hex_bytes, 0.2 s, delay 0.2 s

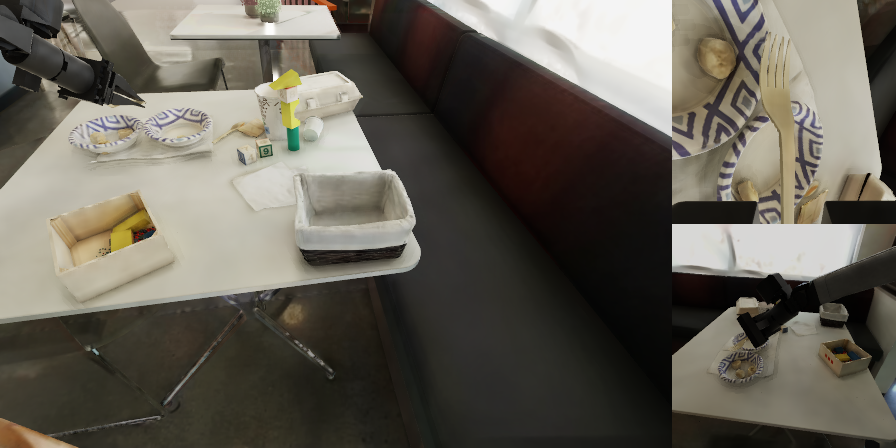R -394 294 657, 18 70 69, 24 -72 65, 5. Camera 410, 2 69 73, 100 -3 0

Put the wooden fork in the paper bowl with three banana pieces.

80F7BC8258277FD7E8FFF
